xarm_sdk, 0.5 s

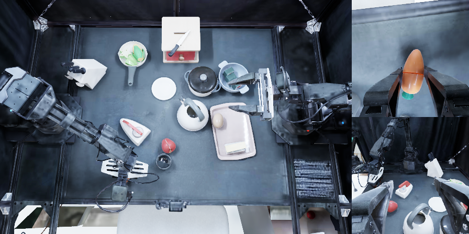R -4 -162 296, 0 100 -1, 100 0 2, 64. L -215 179 34, -21 11 -97, 9 99 9, 33. Camera -291 1 1058, 28 0 -96, 0 -100 0
right.set_servo_cartesian([-3.6, -162.4, 296.3, 103.5, -88.7, 166.3])
right.set_gripper_position(850)
left.set_servo_cartesian([-215.0, 179.0, 33.7, 174.4, -12.8, 175.9])
left.set_gripper_position(431)

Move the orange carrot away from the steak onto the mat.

right.set_servo_cartesian([-3.5, -162.4, 296.4, 103.0, -88.8, 166.8])
left.set_servo_cartesian([-212.5, 187.3, 22.2, 172.4, -11.8, 175.8])
left.set_gripper_position(0)
